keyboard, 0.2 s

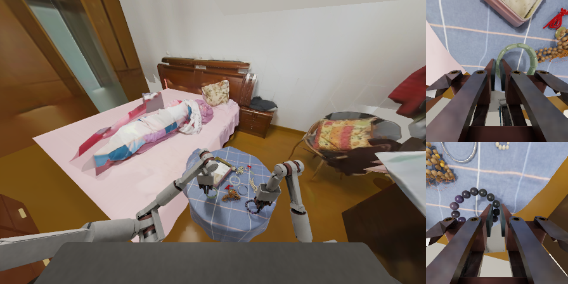R 248 685 261, 0 100 -2, 99 0 -10, 12. L -41 673 339, -1 100 -1, 99 1 -13, 7. Base. Camera 752, 0 65 76, 100 1 0

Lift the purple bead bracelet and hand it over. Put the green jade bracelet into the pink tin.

R> a17 r27 w8 i1 e1 j2 x12 L> d7 r23 w27 e4 x7
